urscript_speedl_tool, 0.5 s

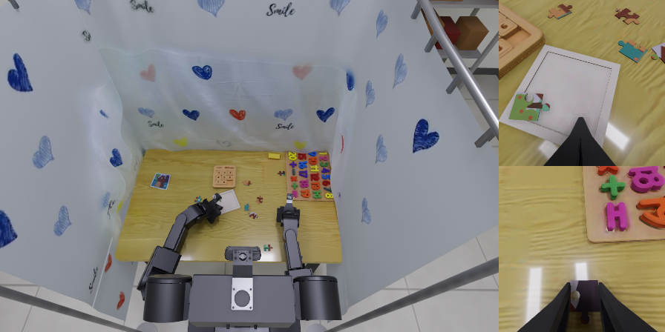R 191 1274 616, 6 71 70, 100 -1 -8, 28. L -125 1273 620, 58 66 48, 63 0 -77, 0. Camera 1288, 1 83 56, 100 -1 0

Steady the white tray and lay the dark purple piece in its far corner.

speedl(in_tool([0.047, 0.001, -0.054, 0.01, -0.03, 0.02]), a=5) # right
rq_move(195) # right
speedl(in_tool([0.000, 0.000, 0.000, 0.00, 0.00, 0.00]), a=5) # left
rq_move(255) # left
